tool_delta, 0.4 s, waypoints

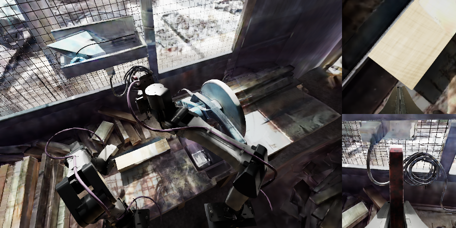R -125 459 482, -52 21 83, 85 1 53, 12. L -302 800 315, 33 90 31, 88 -17 -43, 0. Camera 875, -1 78 63, 100 2 0

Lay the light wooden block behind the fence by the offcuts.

R572519502486524503488 L501481500494504509500
